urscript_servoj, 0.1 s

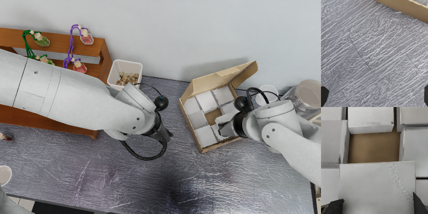R joints -37 -25 16 -118 102 53 -37, 401 -169 105, 33 19 -92, 48 -88 -1, 56. L joints 156 53 -135 -126 -138 21 39, 340 59 140, 25 -18 -95, -58 -82 0, 82. Camera 106 9 815, 40 7 -91, 17 -99 0
servoj([-0.6533, -0.4299, 0.2872, -2.0557, 1.7834, 0.9175, -0.6523]) # right
rq_move(81) # right
servoj([2.7178, 0.9317, -2.3596, -2.2011, -2.4009, 0.3636, 0.6879]) # left
rq_move(2) # left

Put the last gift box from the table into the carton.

servoj([-0.6639, -0.4492, 0.2876, -2.0392, 1.7427, 0.8954, -0.6404]) # right
rq_move(94) # right
rq_move(0) # left
